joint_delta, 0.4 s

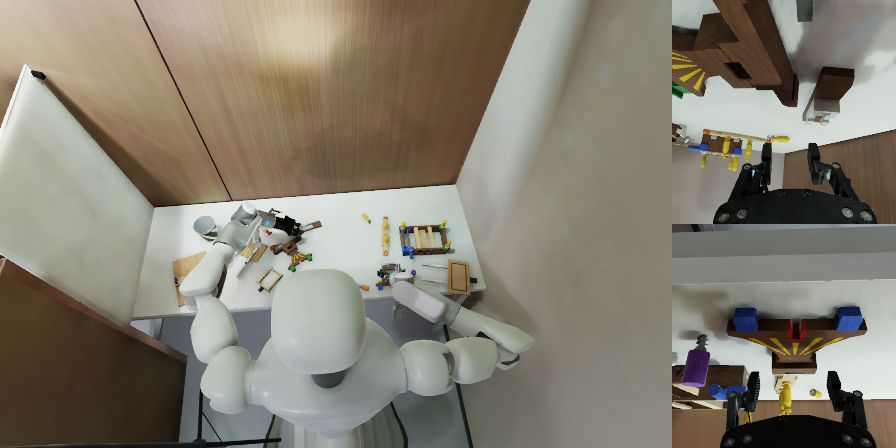R joints 21 67 -44 -128 -72 -31 65, 397 -245 51, 58 0 -82, 1 100 0, 64. L joints -80 24 98 -40 123 -16 58, 604 97 77, 14 -68 -72, 95 30 -9, 33. Camera -136 -29 1298, 52 -2 -85, -7 -100 -3

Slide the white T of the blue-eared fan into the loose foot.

R501501499500501502498501 L481493538529541507516499
